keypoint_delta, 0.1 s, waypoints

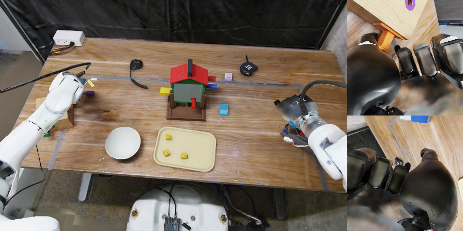R 360 661 386, 23 93 27, 11 26 -96, 35, tips 3 -135 244, 3 -179 244, 13 -139 144, 30 -147 140, 45 -146 122. L -423 833 582, -49 86 -12, -25 -1 97, 39, tips -42 134 240, -42 182 240, -17 145 149, 0 151 138, 18 158 128. Camera 900, 0 86 52, 100 0 0

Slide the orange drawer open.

R500500500500499504501501495t500499500i500501500l500500500 L500508499498501503500500494t500500500i500500500l500500500
